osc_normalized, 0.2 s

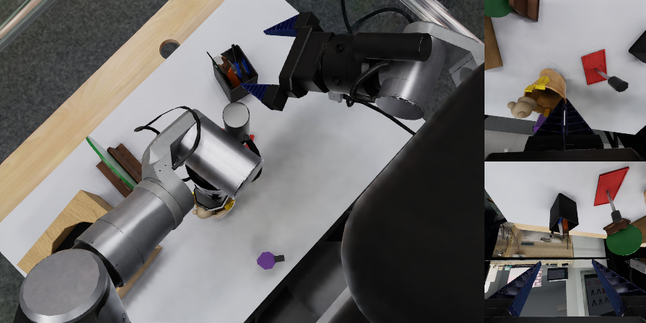R 366 -188 194, 69 25 -68, -34 94 0, 103. L 270 2 87, 0 1 -100, 22 -98 -1, 5. Camera 176 60 995, 11 -12 -99, -74 -68 0

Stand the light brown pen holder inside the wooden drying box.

[0.000, 0.000, 0.000, 0.000, 0.000, 0.000, -1.00, 0.001, -0.002, 0.008, -0.001, -0.003, -0.002, 1.00]
